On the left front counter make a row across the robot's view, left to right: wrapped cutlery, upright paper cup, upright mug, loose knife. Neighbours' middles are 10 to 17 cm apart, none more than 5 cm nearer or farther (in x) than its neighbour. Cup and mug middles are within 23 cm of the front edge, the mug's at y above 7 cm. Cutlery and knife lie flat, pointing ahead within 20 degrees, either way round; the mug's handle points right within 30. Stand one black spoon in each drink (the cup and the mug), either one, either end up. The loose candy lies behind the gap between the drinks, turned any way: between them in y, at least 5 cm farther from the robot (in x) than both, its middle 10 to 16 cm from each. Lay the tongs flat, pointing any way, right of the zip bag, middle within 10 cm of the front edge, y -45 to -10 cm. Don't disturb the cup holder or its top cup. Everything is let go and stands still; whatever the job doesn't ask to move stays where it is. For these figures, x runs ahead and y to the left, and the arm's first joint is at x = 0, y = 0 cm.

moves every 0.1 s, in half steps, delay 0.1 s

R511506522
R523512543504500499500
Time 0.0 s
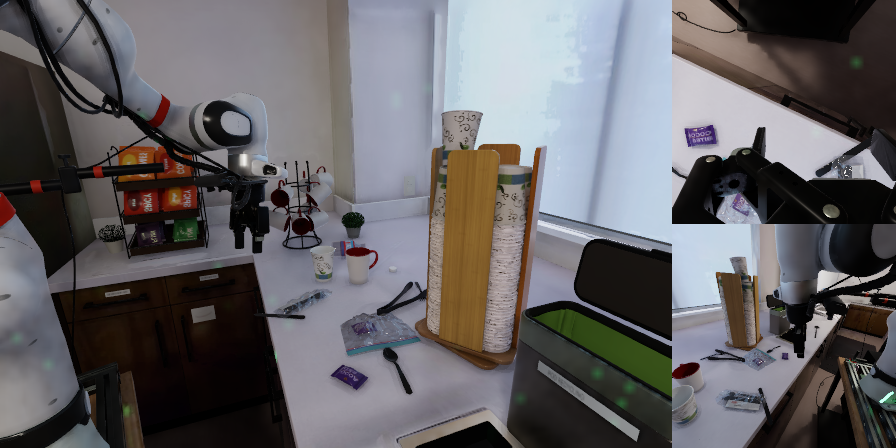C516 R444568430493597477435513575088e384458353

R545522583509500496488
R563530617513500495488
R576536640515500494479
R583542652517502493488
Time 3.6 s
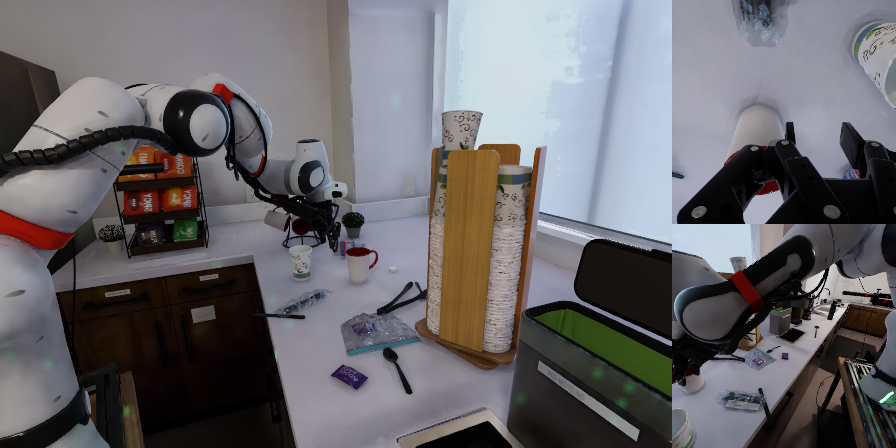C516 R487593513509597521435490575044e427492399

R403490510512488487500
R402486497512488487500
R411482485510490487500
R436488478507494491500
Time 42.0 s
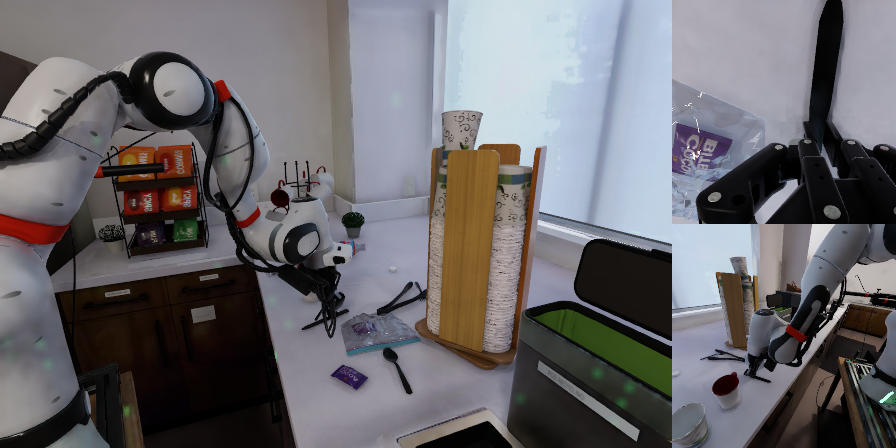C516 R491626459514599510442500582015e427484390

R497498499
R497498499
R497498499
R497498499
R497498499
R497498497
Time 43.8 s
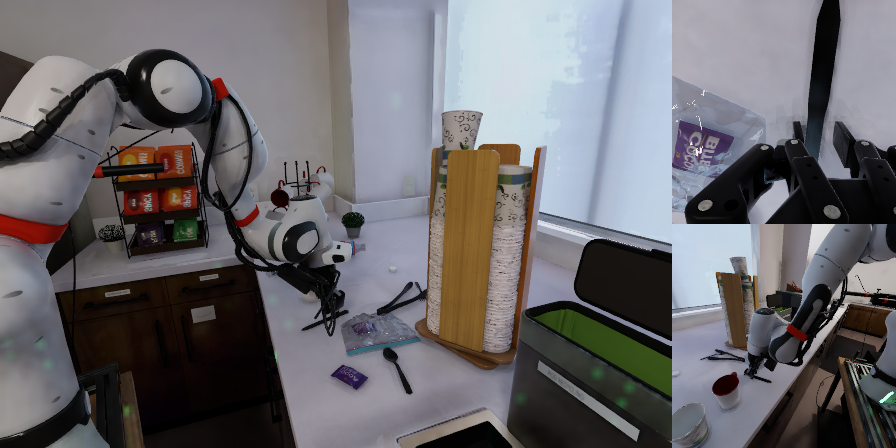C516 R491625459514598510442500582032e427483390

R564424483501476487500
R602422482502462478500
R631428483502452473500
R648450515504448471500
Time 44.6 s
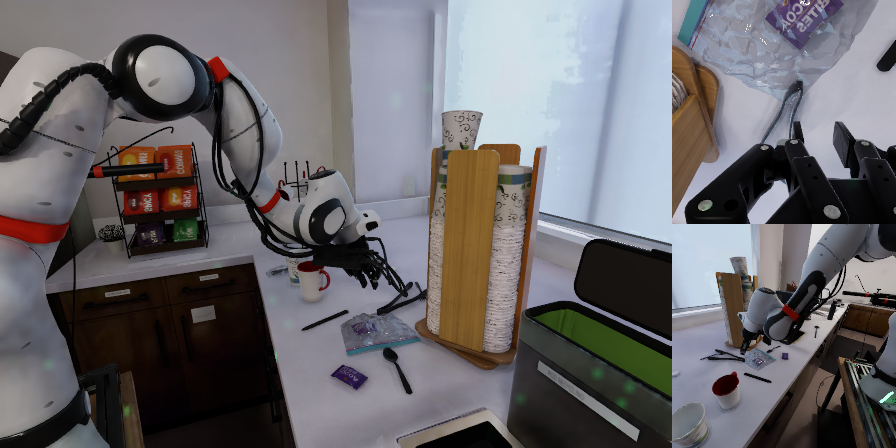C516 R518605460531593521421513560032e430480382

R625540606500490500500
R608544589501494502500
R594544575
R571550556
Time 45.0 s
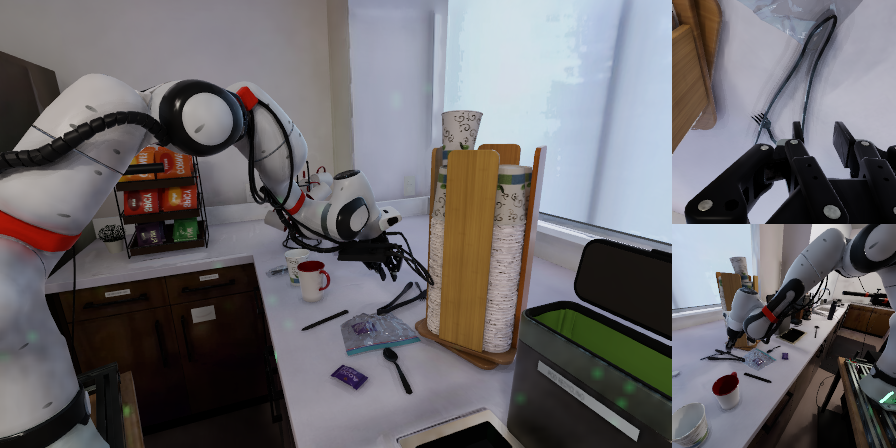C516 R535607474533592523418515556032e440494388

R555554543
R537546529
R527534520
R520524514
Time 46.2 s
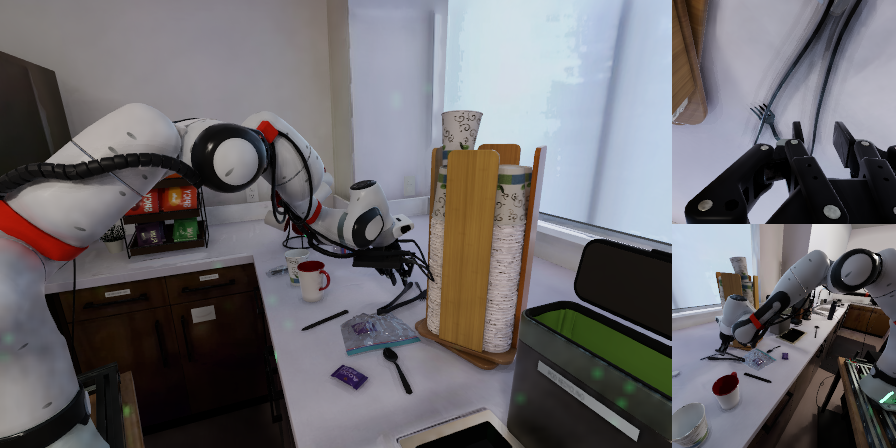C516 R543614480532592523417515554032e446507392

R497496499
R496498500
R496498500
R497498497
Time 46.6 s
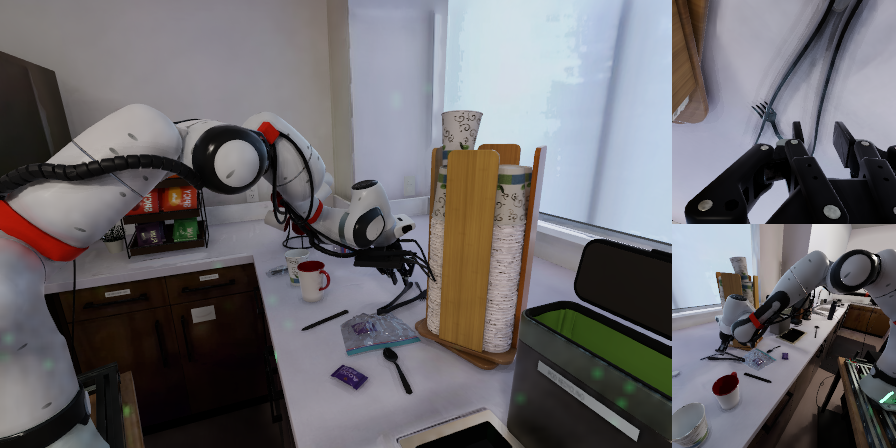C516 R543614481531592524417514555032e446507392

R497498497
R497498497
R497498497
R497498497
R497498497
R497498497
R497498497
R497498497
R497498497
R497498497
R500516504
R503536514
R506550515
R510562520
R516560519
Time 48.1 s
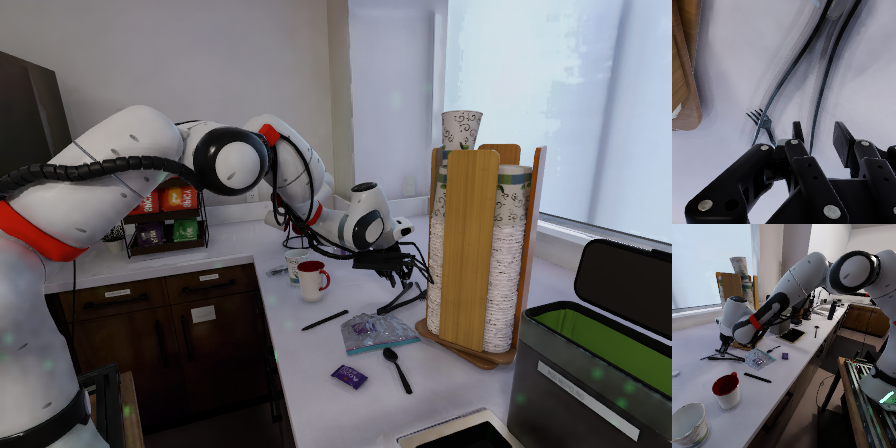C516 R542617481530593523417513554032e447508392

R521552522
R526540522504500494500
R526528522503500492500
R526520522503498492500
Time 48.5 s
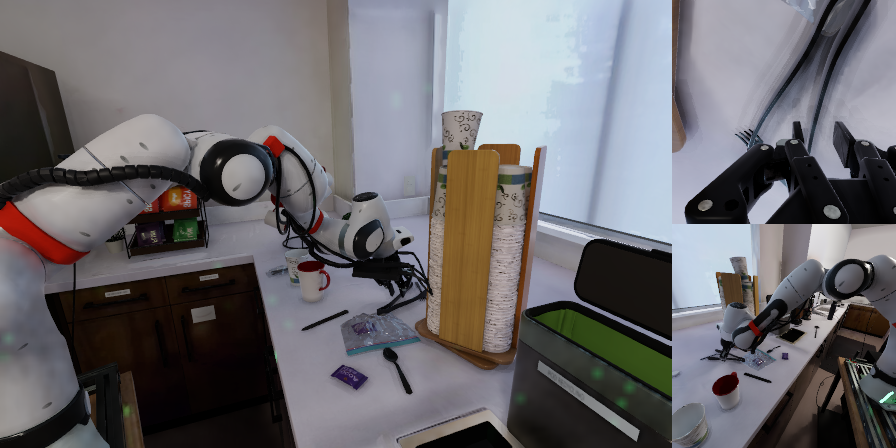C516 R541624481528593522417512554032e448512393

R523514521503498492500
R523510521503498492500
R522510519503498492500
R522510517503500492500
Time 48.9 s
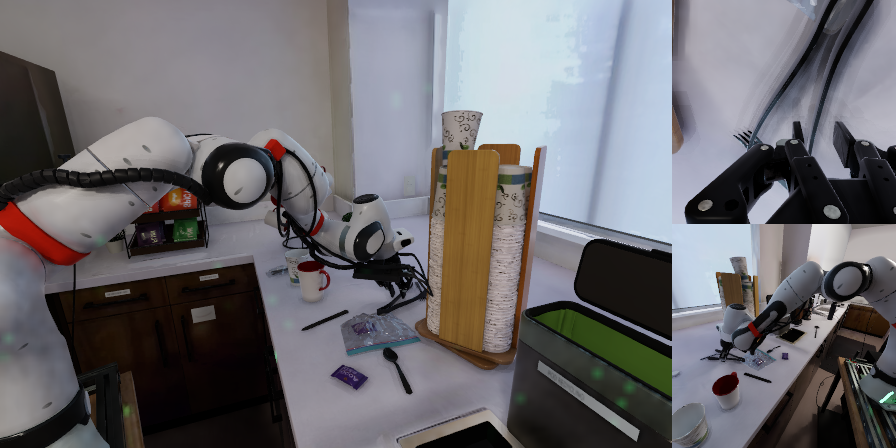C516 R542625481529593523417512554032e448514394

R522510517504500494500
R518508514502500495468
R513504512502500495468
R509500507501500497472
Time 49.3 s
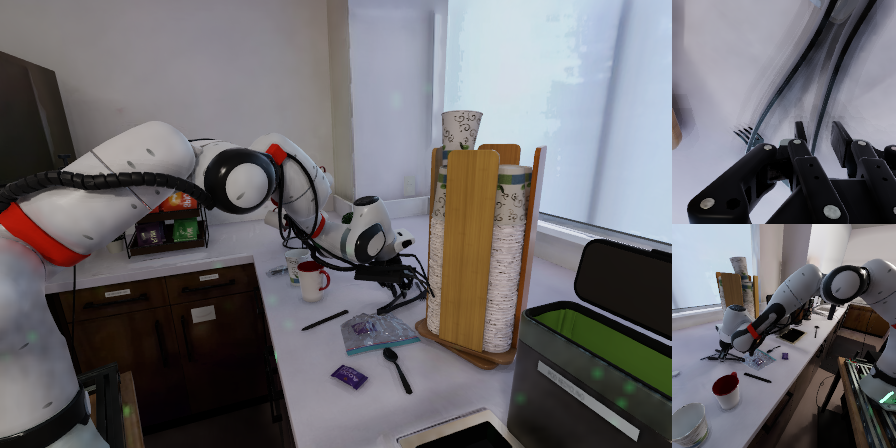C516 R543626483530592524417513554023e448516394

R505496502499500498483
R502494499500500500493
R500496496
R499496496
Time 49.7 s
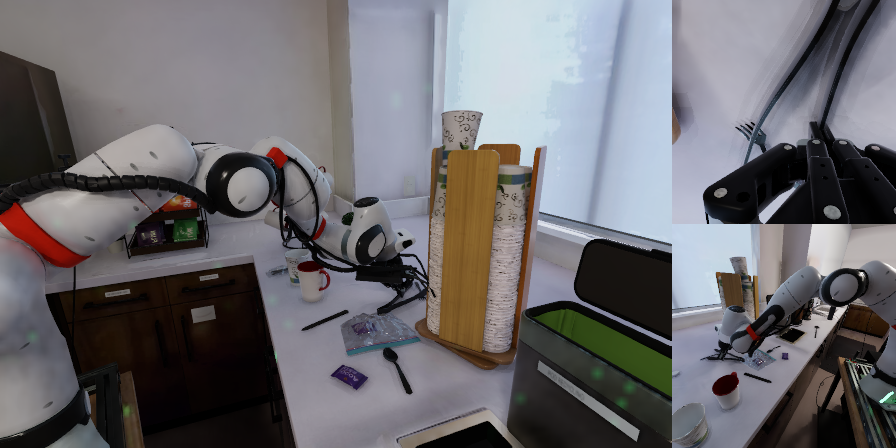C516 R544626484531592524417514554004e448517395

R499496496
R499498496
R499498496
R499498496
R499498496
R499498496
R499498496
R499498496
R497498497
R497498497
R496498500
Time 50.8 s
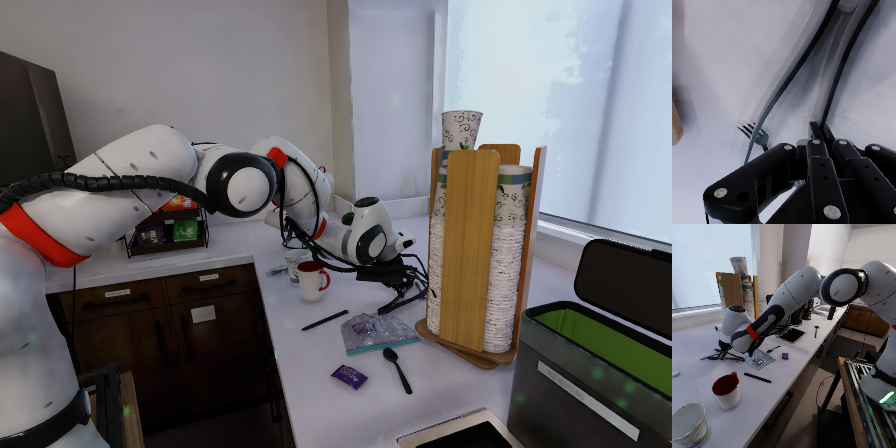C516 R545626484531592524417514554005e449517395

R496498500
R496496500
R497496499
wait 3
R497502499
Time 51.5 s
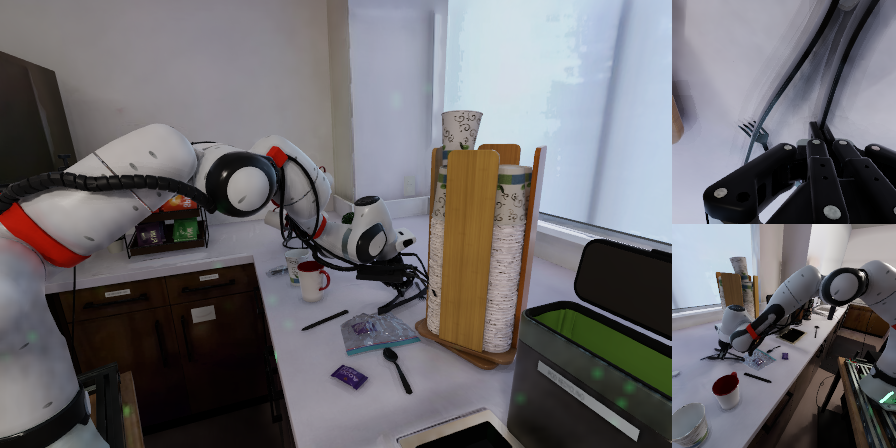C516 R544625483531592524417514554004e449517395

R497502499
R497502499
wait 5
R498490505
R497482510
R495482519
R493486526
R492478529
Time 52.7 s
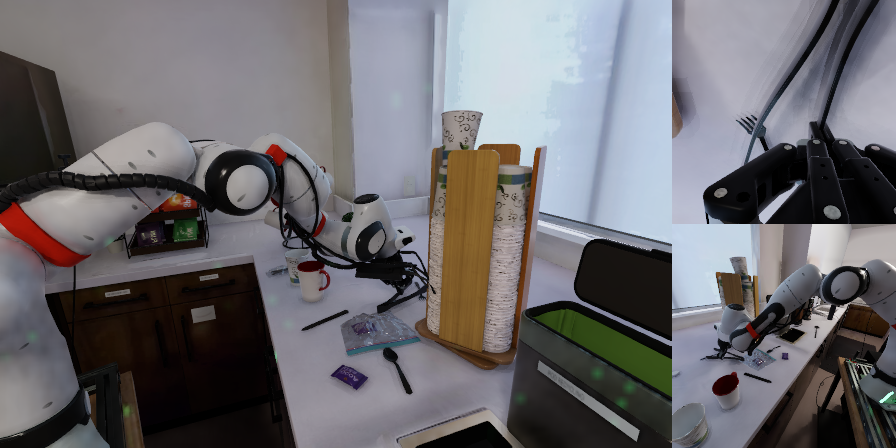C516 R544624485531592525417513554004e448516395

R492470533
R480464504499498498496
R470460473500496500496
R448464422499484503496
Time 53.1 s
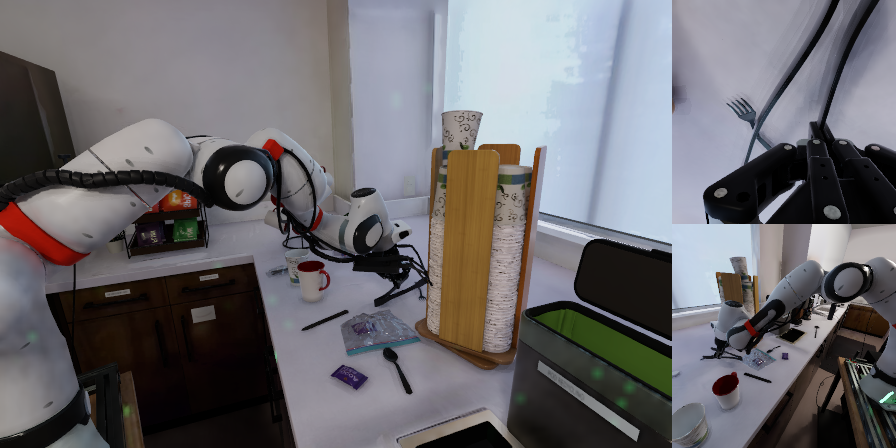C516 R542620487530592525416513553004e447514395

R430464381500470504496
R421466346500456506496
R414466330500446506496
R414468323503440507496
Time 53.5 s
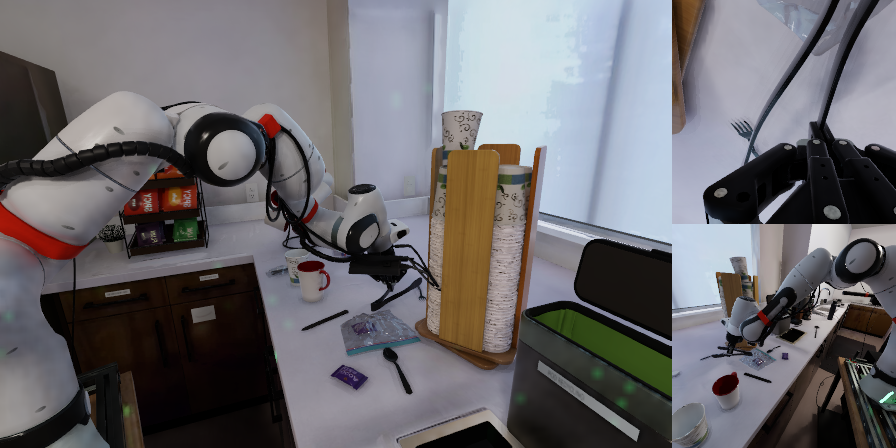C516 R534616473523593529408511538004e448500382

R415472325503438507496
R421476329505438507496
R426480331504438509496
R432482336505440509496
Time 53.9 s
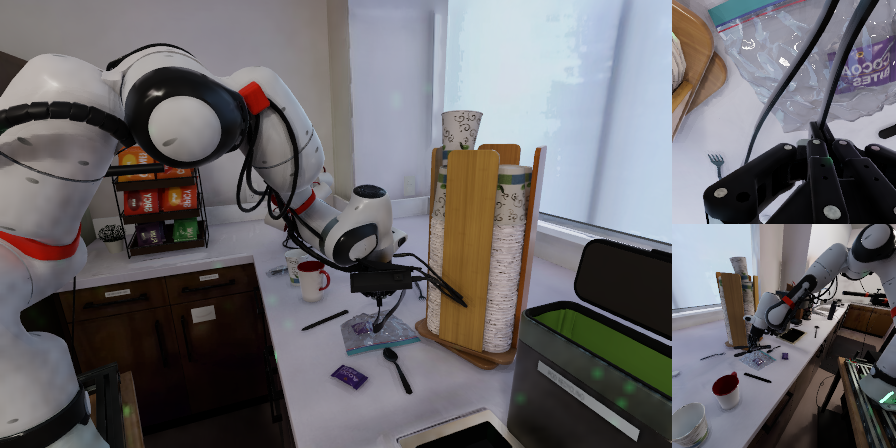C516 R521613446507594534400506505004e449488356

R440480341505444509496
R448480344507450506496
R453478347507454506496
R458476349508470503496
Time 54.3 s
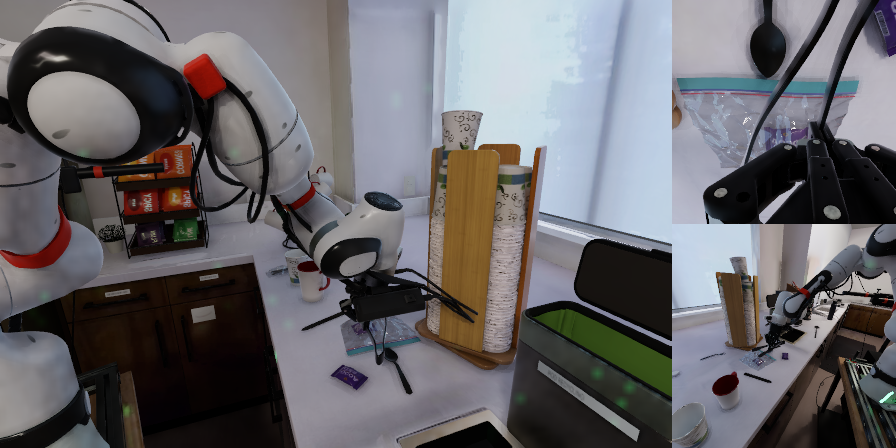C516 R509613420491594533404500473004e444483335

R463476349506484500496
R465478349506494498496
R466480346
R469482344502504495496
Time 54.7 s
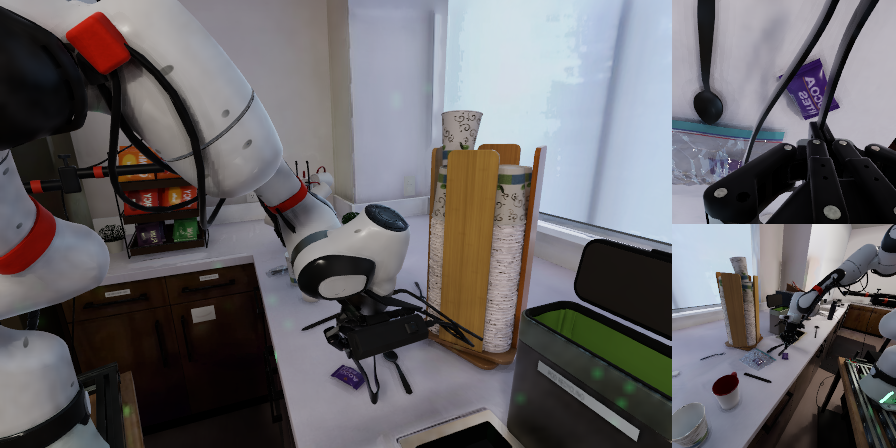C516 R499612396483593534408498461004e434479321

R473484343502506495496
R480494355502506493496
R490500369502506493496
R503510398503506492496
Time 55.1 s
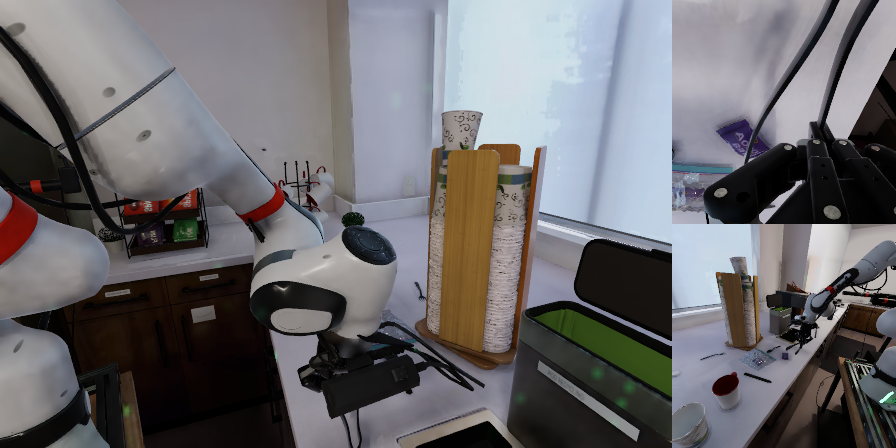C516 R491613374482593533408497461004e422474314

R514516421503506492496
R528524450503504490496
R540530470501504491496
R551528487502504489496
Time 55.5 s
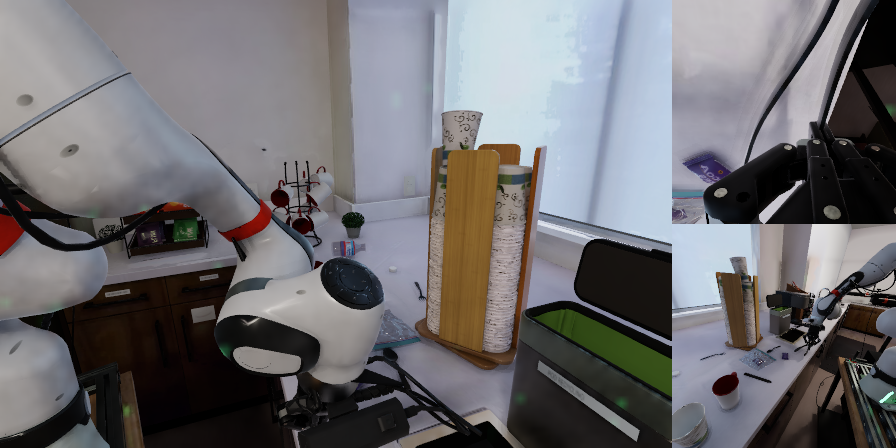C516 R484618360481592534408496461004e418474310

R556528500502504489496
R558522505504504488496
R558518505505506490496
R560512505505506490496
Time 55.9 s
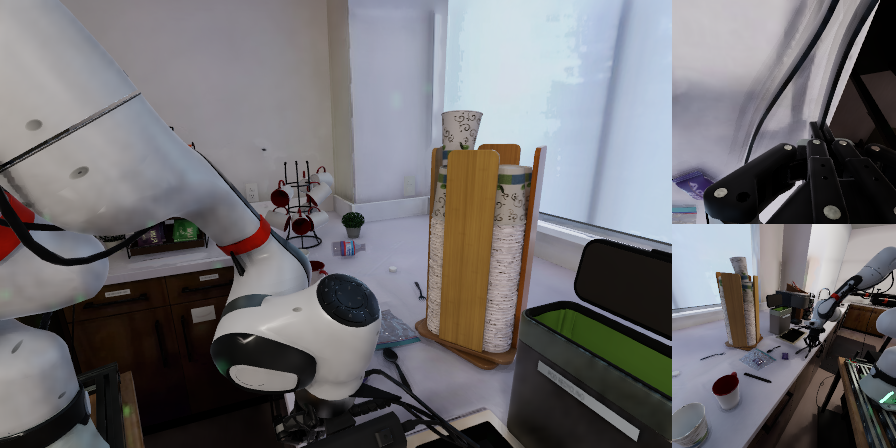C516 R482623358481593533408496460004e420475310

R561510502505508490496
R561506502503508490496
R561502502503508490496
R560502500503508490496
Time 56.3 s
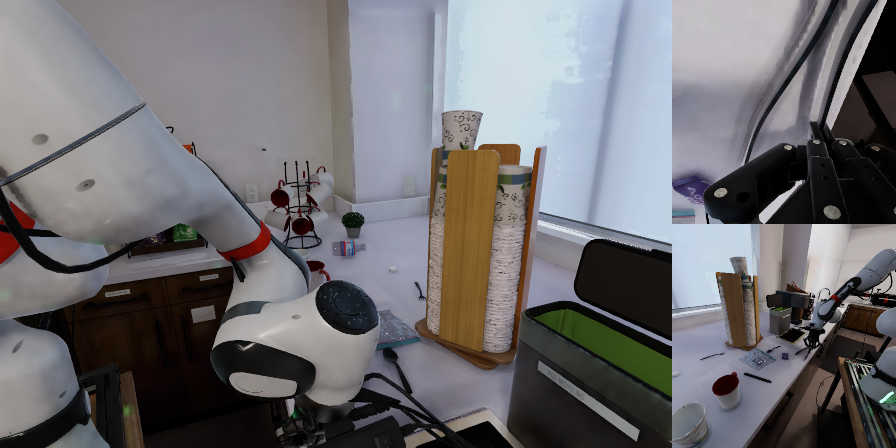C516 R482625358482593533408496460004e421476309

R560500500503508490496
R560500500503508490496
R560500500503508490496
R552500501504506494496
R537498503503504497496
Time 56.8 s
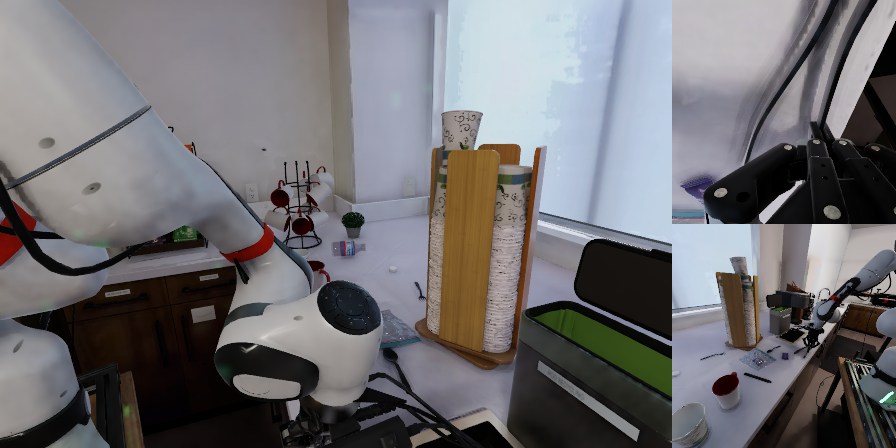C516 R485625358484593533408498461004e422477309

R522498502
R507500502
R498500501
R496500500
